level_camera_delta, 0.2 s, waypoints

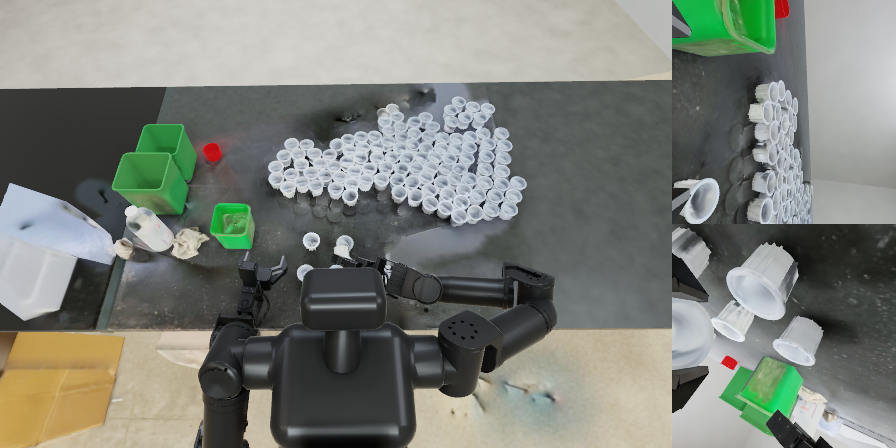R -3 1090 435, -77 42 47, -56 -81 -20, 53. L -236 1070 452, 12 26 96, 99 0 -13, 107. Camera 1195, -1 89 46, 100 2 0

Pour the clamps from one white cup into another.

R517500514485506509490
